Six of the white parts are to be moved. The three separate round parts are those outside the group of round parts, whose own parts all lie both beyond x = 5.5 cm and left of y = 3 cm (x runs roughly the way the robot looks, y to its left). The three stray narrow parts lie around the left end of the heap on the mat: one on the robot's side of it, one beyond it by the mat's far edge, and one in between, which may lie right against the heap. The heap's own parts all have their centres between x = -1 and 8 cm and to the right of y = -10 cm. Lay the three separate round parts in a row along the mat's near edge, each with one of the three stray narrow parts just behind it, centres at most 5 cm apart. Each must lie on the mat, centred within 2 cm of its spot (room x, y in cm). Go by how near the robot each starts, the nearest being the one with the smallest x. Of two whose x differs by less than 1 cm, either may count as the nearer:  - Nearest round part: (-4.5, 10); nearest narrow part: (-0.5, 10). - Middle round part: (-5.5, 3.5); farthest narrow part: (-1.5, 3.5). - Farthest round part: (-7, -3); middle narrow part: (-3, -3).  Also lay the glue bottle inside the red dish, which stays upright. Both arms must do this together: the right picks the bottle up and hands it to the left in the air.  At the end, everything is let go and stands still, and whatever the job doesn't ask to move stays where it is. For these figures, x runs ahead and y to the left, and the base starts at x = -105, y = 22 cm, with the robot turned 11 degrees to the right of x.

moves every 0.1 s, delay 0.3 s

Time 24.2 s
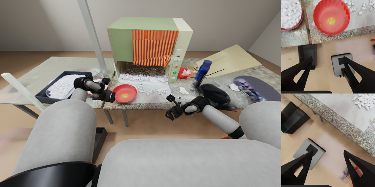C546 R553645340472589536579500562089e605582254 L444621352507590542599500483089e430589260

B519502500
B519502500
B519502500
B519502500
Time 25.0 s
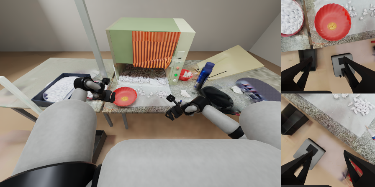C546 R556652346472589536579500561089e608589260 L447628358508590542598500483089e433596266

B519501500
B519501500
B519502500
B519502500
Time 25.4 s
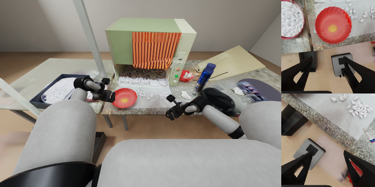C546 R553644344471589536578500562089e606581259 L444620355507590542599500483089e431588263

B519502500
B519502500
B519502500
B519502500
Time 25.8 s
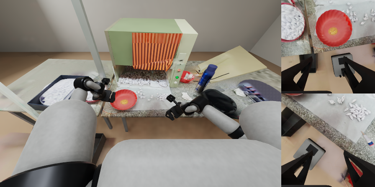C546 R554647343472589536579500561089e606584258 L446623356508590542598500482089e431591264

B519501500
B519501500
B519501500
B519501500
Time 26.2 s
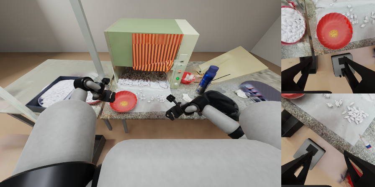C545 R554646346472589536579500562089e607584261 L445623358507590542599500483089e432591266

B519502500
B519502500
B520502500
B520502500
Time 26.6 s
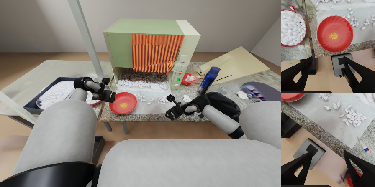C546 R558649345472589536579500562089e611586260 L449625357507590542599500483089e436593265

B520502500
B519502500
B519501500
B519501500
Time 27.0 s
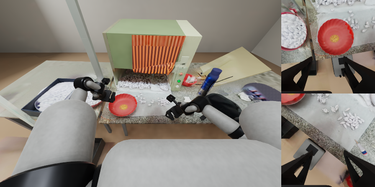C546 R555649340472589536579500561089e607587254 L446626352508590542598500483089e432594260

B519501500
B519501500
B519502500
B519502500
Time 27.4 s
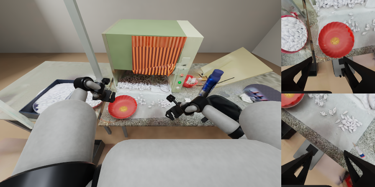C546 R551645345472589536579500562089e603582259 L442621356507590542599500483089e428589264

B519502500
B519502500
B519502500
B519502500
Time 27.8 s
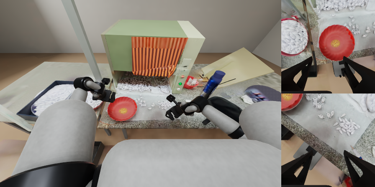C546 R553647347472589536579500561089e605585261 L444624360508590542598500482089e430592268

B519501500
B519501500
B519501500
B519501500
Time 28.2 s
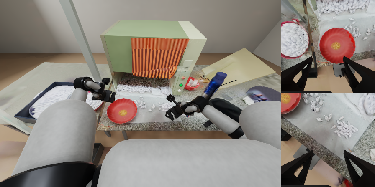C545 R554645347472589536579500562089e607582261 L445621358507590542599500483089e432589266

B519502500
B519502500
B519502500
B519502500
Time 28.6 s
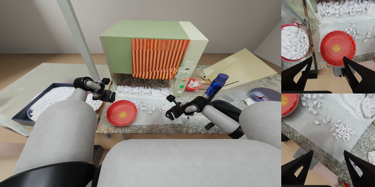C546 R552648345471589536578500562089e605585260 L443624356507590542599500483089e430592264

B519502500
B519502500
B519501500
B519501500
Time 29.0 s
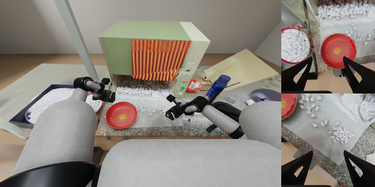C546 R553648344471589536578500562089e606586259 L444625355507590542599500483089e431593263

B519501500
B519501500
B519502500
B519502500
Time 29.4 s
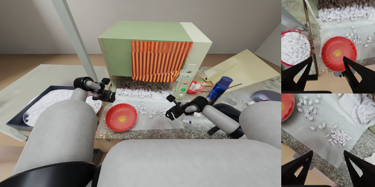C546 R553646345472589536579500561089e605584259 L445623358508590542598500482089e430591266

B519502500
B519502500
B514501500
B509501500
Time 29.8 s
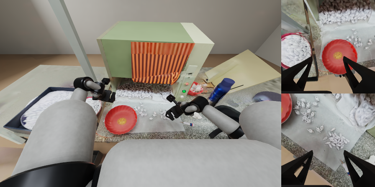C546 R552649343472589536580500561089e603586257 L443625356508590542598500482089e428593264

B505501500
hold
hold
hold
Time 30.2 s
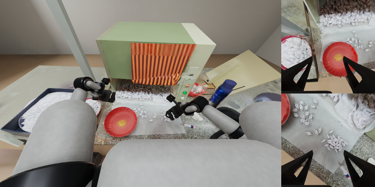C546 R555644345472589536579500561089e607582259 L446620358508590542598500482089e432589266

hold
R497504506497507499460
R494509512495515498460
R487511518494518499460
R484510522495517500468
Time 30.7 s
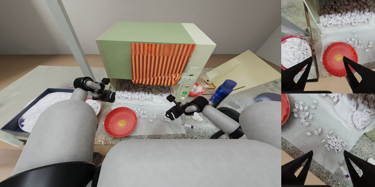C546 R555645345473589536580500560083e605583260 L446620358508590542598500482089e432589266

R485512523495517500484
R485511524495518500500
R485511524495518500500e437518519
R484511523494517500500e436511520
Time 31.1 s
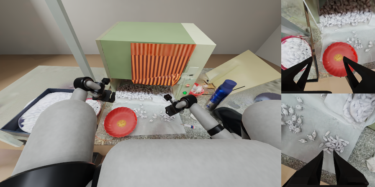C546 R552651351485593533592501540025e589594265 L446620358508590542598500482089e432589266

R482511518494517501500
R483511513494515501500
R490505509497510501500
R494504508497510500500
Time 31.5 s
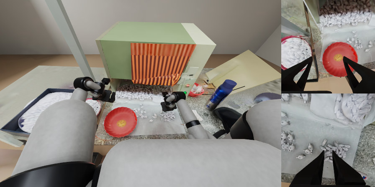C546 R549657360496596529599500515022e567600273 L446620358508590542598500482089e432589266

R498505508497512499500e464493511
R493506506497511500500
R488502505499506503500
R495504501
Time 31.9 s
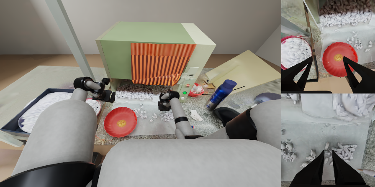C546 R548662363502597523600498498022e554600278 L446620358508590542598500482089e432589266

R500505501
R501507500e491497500
R501507500e489497500
R495504501
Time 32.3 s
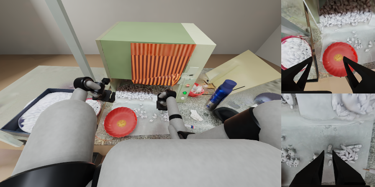C546 R545664364502598521600500491022e546598280 L446620358508590542598500482089e432589266

R495503499
R499503497
R499502498
R499501499
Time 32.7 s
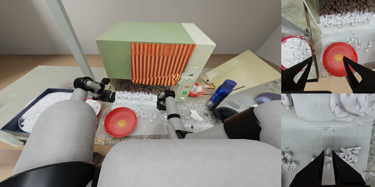C546 R546665365503598522600498491022e544597281 L446620358508590542598500482089e432589266

hold
hold
hold
hold
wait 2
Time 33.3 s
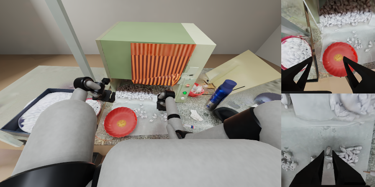C546 R546666365503598521600499491022e544598281 L446620358508590542598500482089e432589266

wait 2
R500501497500504500500
R499503495500508500500
R499507496500505499500
R498508499
R501508501e490495503
R502508501e488494504
R496503502
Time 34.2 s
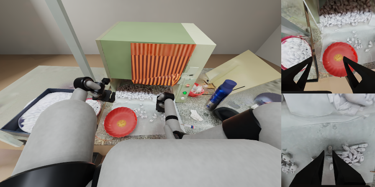C546 R544669363503598521599500484022e540598280 L446620358508590542598500482089e432589266

R495501500
R499500500500500501485
R499500500500500501485
R502500499499500500493
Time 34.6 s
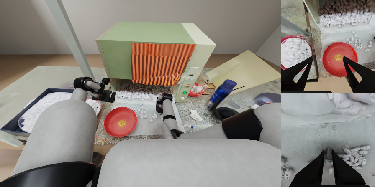C546 R545672364505598521599498484022e538597281 L446620358508590542598500482089e432589266

R502499500
R502499500
hold
R501495499500500500504
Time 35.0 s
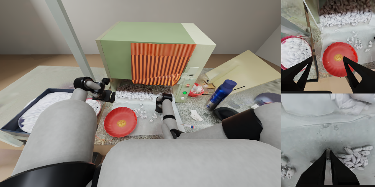C546 R544672364504598521599500484011e538596281 L446620358508590542598500482089e432589266

R501490499
R501481499e491499496
R499472501e490498497
R495479502
R494490503
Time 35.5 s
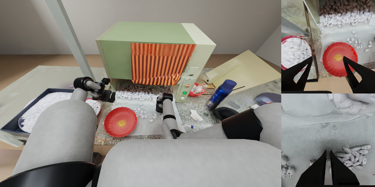C546 R546670363504598521599499484011e537596281 L446620358508590542598500482089e432589266

R497497500
R498498499
R498498499
R498498499
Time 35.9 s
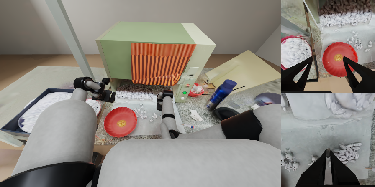C546 R546665364505598521599499484011e535596280 L446620358508590542598500482089e432589266

R498497500
R499497501
R500497501
R500497501
R500498501
hold
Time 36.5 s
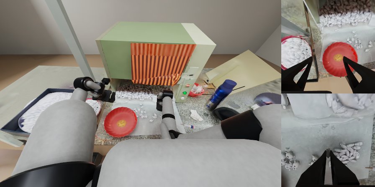C546 R545665363504598521599499484011e535596280 L446620358508590542598500482089e432589266

hold
R493499493500493500500
R486498485500486500500
R484501476499483499500
R487506469498483498500
R483505470499483499500
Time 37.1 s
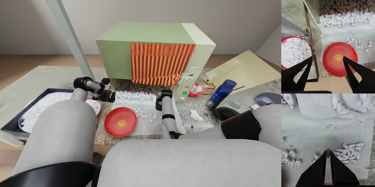C546 R543664364503598522599500488011e536597279 L446620358508590542598500482089e432589266

R483503472499483499500
R483502472499483499500
R482501472500482499500
R483502473500482499500
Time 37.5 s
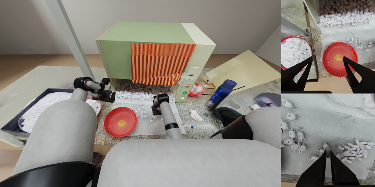C546 R533663353497598522599499517011e546603269 L446620358508590542598500482089e432589266

R483502473499483499500
R485502476499483499500
R486500480500484500500
R495498492501490499500
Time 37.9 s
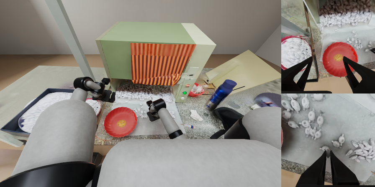C546 R524664342492598520591499541011e555605264 L446620358508590542598500482089e432589266

R497502497501490499500
R495505498502488500500
R496508496501488500500
R502509498500490499500
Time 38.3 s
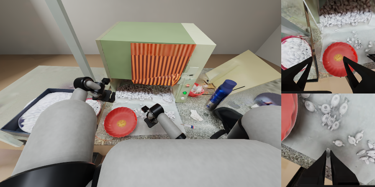C546 R518665334488598516582500558011e563604263 L446620358508590542598500482089e432589266

R502507502501491499500
R503506505502491499500
R502506503501491499500e515487515
R503504502500495499500e511490512
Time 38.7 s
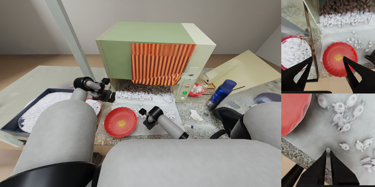C546 R516668332485598514572500570011e568602266 L446620358508590542598500482089e432589266

R506502507
R503503506
R503503504502500500514
R502500504502500500511
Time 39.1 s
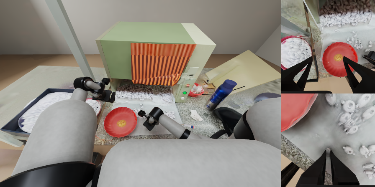C546 R515671331484598512565502576011e572599269 L446620358508590542598500482089e432589266

R502499504501500500508
R503499504
R502500503
R503500503
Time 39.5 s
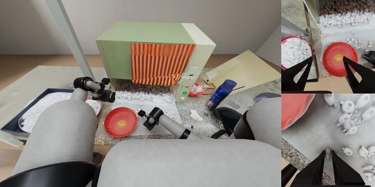C546 R515672332483598512564501576021e572599270 L446620358508590542598500482089e432589266

R502499502
R502499502
R502499502
R502499502
R502499502
R502499502
R502499502
R502499502
R502488502501502500500
R502477503501504500500
R506471511501511499510
R509473516500517500510
R511483522500519501506
R511492526500518502500
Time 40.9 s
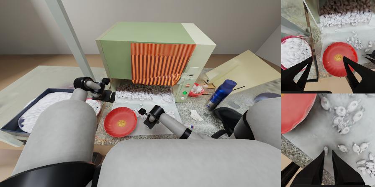C546 R516667333485598515566499575021e573599270 L446620358508590542598500482089e432589266

R516498528499519501500
R516501526499519500500
R507500515499511500500
R504500513499510501500e486498507
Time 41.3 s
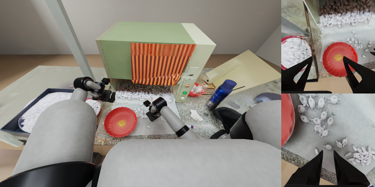C546 R523660344489597519584499554030e565602269 L446620358508590542598500482089e432589266

R509501515499512501500
R510499516500512500500
R502502513501511501500
R501506510500511501500
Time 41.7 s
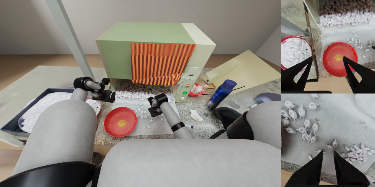C546 R529661351494598520593499537030e557602272 L446620358508590542598500482089e432589266

R502510505499511501500
R500506503500508501500
R498505501500503501500
R498507500
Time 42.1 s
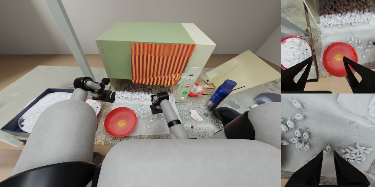C546 R532662357497598521598499522030e550601274 L446620358508590542598500482089e432589266

R500508499
R501506501
R501505502
R501503501
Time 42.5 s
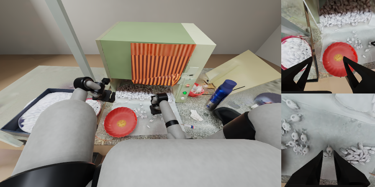C546 R531665357497598521598499518030e547601274 L446620358508590542598500482089e432589266

hold
hold
hold
hold
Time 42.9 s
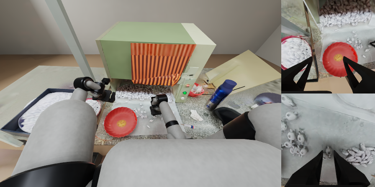C546 R531667356497598520598499518030e547601274 L446620358508590542598500482089e432589266

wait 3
R501504500
R502509501
R501509500
R500507500
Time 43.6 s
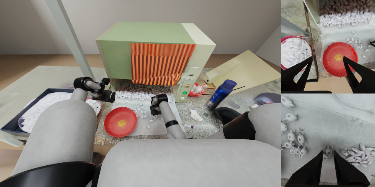C546 R532667357497598521598499517030e547601274 L446620358508590542598500482089e432589266

R499503501
hold
R500500500500500500481
R500500500500500500481
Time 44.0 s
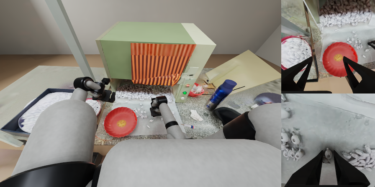C546 R532672356497598520598499517030e547601274 L446620358508590542598500482089e432589266

R501499500500500500490
R502499500500500500495
R502499500500500499495
R501499500500500500495
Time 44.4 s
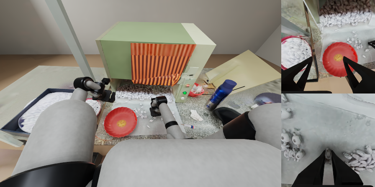C546 R531672357497598520598500517018e547601274 L446620358508590542598500482089e432589266

R501495500500500500505
R501490500
R500480500
R500473499
R498482499
R498494498
R499499497
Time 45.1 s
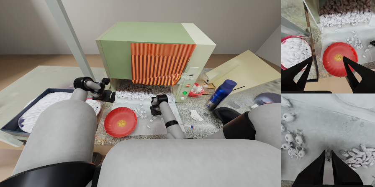C546 R532667357497598521599500516018e547601274 L446620358508590542598500482089e432589266

R499499497
R499499497
R499499498
R499498499
hold
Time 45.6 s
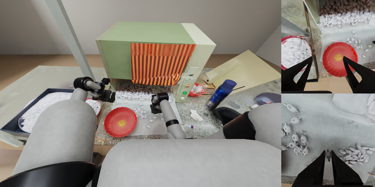C546 R532664358497598522599500517018e547601274 L446620358508590542598500482089e432589266

hold
R501499485500492500500
R502498470500484500500
R507500461500483499500
